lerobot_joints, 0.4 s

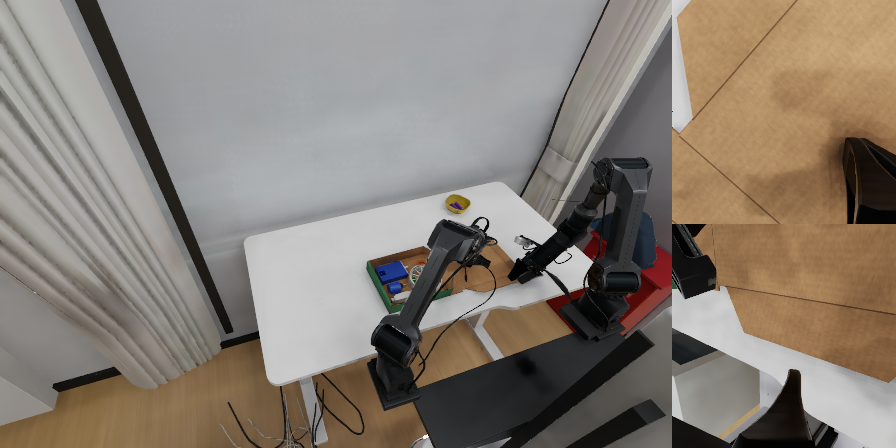R joints -23 119 -29 64 41 -88, 189 -241 39, -5 61 -79, 6 -79 -61, 70. L joints -57 142 -95 18 26 -26, 311 -123 16, 28 -26 -92, -71 -71 -1, 0. Camera -323 530 961, 70 -20 -69, -28 -96 -1
{"right_j1.pos": -22.7, "right_j2.pos": 118.9, "right_j3.pos": -28.7, "right_j4.pos": 63.7, "right_j5.pos": 40.9, "right_j6.pos": -87.7, "right_grip.pos": 70, "left_j1.pos": -56.6, "left_j2.pos": 142.1, "left_j3.pos": -94.9, "left_j4.pos": 18.0, "left_j5.pos": 26.2, "left_j6.pos": -25.7, "left_grip.pos": 0}

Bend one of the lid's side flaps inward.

{"right_j1.pos": -18.2, "right_j2.pos": 115.5, "right_j3.pos": -29.3, "right_j4.pos": 63.7, "right_j5.pos": 41.7, "right_j6.pos": -80.7, "right_grip.pos": 71, "left_j1.pos": -56.0, "left_j2.pos": 143.9, "left_j3.pos": -94.3, "left_j4.pos": 18.5, "left_j5.pos": 26.6, "left_j6.pos": -26.4, "left_grip.pos": 0}
